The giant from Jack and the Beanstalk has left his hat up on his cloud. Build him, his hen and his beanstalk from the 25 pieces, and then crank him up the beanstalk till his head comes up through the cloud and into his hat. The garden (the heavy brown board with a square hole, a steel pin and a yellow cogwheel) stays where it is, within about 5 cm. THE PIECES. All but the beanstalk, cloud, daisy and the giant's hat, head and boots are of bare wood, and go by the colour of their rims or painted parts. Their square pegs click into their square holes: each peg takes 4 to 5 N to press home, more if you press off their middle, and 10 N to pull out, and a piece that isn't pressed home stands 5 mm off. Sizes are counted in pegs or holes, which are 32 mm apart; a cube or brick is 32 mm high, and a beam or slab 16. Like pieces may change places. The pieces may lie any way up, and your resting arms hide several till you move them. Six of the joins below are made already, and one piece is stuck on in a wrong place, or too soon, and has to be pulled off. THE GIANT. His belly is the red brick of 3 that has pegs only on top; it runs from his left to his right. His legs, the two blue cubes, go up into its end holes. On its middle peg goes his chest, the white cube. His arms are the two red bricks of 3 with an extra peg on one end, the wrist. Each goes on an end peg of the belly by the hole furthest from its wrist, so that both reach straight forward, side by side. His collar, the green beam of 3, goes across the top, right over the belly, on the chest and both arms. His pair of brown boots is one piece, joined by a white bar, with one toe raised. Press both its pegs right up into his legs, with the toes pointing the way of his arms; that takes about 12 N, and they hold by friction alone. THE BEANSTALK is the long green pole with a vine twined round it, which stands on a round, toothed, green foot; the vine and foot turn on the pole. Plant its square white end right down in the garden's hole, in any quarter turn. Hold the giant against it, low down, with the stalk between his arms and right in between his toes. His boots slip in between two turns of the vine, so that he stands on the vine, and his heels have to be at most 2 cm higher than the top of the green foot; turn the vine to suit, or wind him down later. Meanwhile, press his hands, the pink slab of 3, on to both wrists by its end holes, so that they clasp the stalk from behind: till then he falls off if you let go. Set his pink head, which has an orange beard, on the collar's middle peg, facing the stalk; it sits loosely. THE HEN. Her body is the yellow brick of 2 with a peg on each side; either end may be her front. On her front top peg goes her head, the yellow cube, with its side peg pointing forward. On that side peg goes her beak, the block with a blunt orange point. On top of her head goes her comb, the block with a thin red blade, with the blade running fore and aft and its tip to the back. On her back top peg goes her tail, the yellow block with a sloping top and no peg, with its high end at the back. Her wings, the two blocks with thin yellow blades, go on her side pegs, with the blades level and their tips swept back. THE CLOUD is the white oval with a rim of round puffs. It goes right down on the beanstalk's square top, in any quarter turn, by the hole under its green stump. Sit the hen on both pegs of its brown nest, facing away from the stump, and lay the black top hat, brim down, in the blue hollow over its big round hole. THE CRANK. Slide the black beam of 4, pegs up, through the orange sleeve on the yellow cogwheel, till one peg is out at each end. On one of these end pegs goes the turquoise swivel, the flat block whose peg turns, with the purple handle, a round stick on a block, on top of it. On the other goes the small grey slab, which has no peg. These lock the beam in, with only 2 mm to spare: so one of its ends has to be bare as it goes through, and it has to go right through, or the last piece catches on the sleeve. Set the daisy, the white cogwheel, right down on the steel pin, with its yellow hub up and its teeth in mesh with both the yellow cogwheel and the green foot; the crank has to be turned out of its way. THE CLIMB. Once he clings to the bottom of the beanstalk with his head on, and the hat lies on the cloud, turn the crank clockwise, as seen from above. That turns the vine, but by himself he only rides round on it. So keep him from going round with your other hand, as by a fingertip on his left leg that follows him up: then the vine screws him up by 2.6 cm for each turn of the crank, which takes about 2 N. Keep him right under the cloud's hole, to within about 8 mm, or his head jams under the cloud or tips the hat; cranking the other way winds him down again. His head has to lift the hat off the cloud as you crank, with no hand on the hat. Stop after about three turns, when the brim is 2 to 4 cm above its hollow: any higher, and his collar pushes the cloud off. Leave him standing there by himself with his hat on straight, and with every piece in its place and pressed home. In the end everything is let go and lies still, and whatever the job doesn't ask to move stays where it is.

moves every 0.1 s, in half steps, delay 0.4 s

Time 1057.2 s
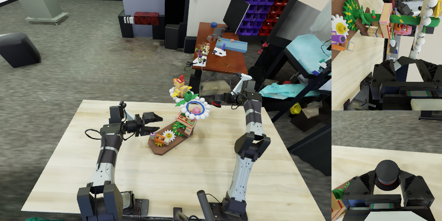C551 R589670412463566566592533519058 L496647346591526532525403507057

R477324427541500457490
R480332417538502461490
R482328416542502462490
R484330408540506468490
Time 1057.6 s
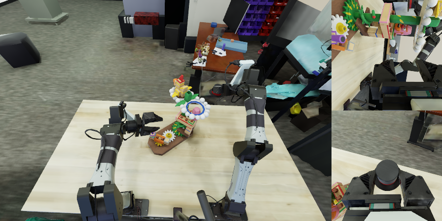C551 R581640409472555579595507529058 L496647346591526532525403507057

R486334401541510474490
R467364397530510488490
R448398398518508501490
R421454403502504515490
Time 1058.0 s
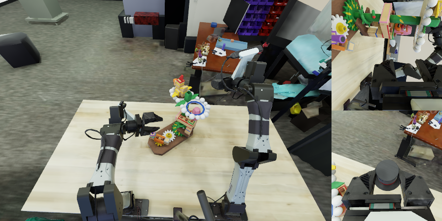C551 R576617401480543588594484529058 L496647346591526532525403507057

R405498415489504524490
R398536418479502530490
R398538418481502530490
R418534421486500527490
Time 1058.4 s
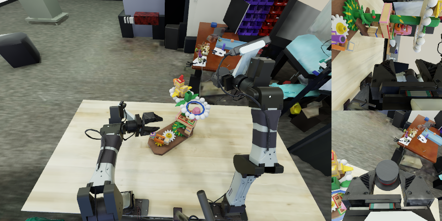C551 R566600387483533593593476526058 L496647346591526532525403507057

R434516425495500526490
R468512443501502519490
R488532455497502512490
R502540469495502505490
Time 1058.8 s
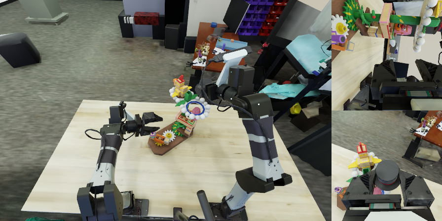C551 R545610375475545586594490533058 L496647346591526532525403507057

R506548477490502499490
R506548479488500497490
R506546479487498494490
R506546477485498494490
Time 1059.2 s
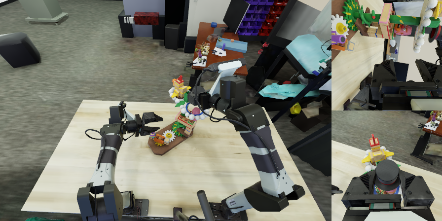C551 R539613368471543586594499533058 L496647346591526532525403507057

R506546477483498493490
R506546477483498493490
R506546477483498493490
R506546477483498493490
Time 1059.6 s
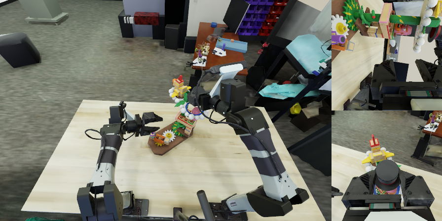C551 R539613368471540587595500532058 L496647346591526532525403507057

R506546477483498493490
R506546477483498493490
R506544479486498492490
R503544482486498492490
R502542484485498494490
R502540486485498494490
R502540486486498492490
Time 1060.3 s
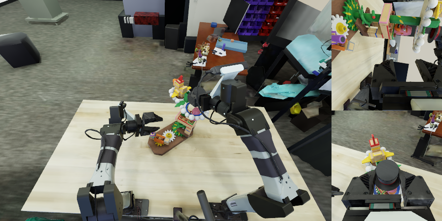C551 R539614367471540587595500532058 L496647346591526532525403507057

R503558480480498490490
R505572474475496487490
R506574472475496487490
R503578476477496487490
R500580479479496486490
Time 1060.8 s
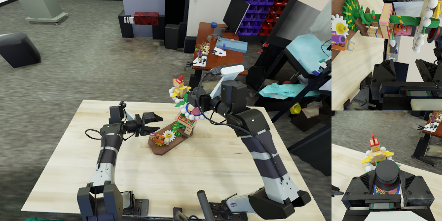C551 R539614367471540587595501532058 L496647346591526532525403507057

R500588479477494485490
R500594479475494485490
R498598477472494482490
R498600477470494481490
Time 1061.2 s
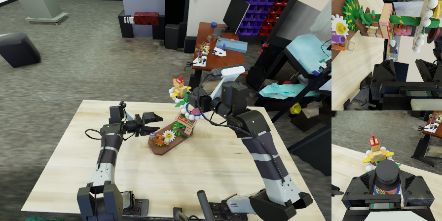C551 R539614366470538587595501532058 L496647346591526532525403507057

R498606477466494480490
R499612475466494480490
R499612475464494480490
R499608475466494480490
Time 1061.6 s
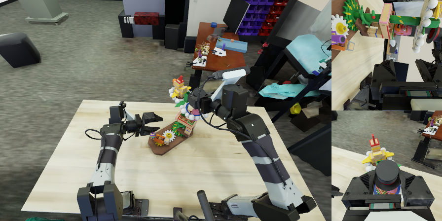C551 R539614366470535589595501532058 L496647346591526532525403507057

R498606477466494480490
R498606477464494480490
R498606477464494480490
R498606477464494480490
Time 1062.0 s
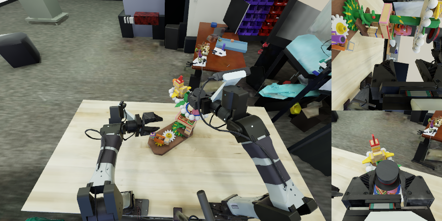C551 R539614366470534589595501532058 L496647346591526532525403507057

R498606477464494480490
R498606477464494480490
R498606477464494480490
R498606477464494480490
R498606477464494480490
R498606477464494480490
R496604478464494480490
R496604476465494478490
R496604476465496478490
R496604476464494480490
R498602479466494480490
R500602479466494480490
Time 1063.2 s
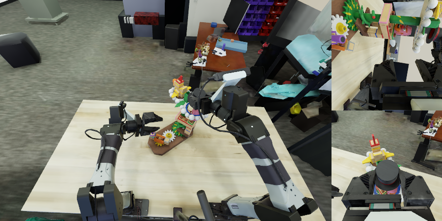C551 R539614366470534589595501532058 L496647346591526532525403507057

R500602479466494480490
R500602479466494480490
R500602479466494480490
R500602479466494480490
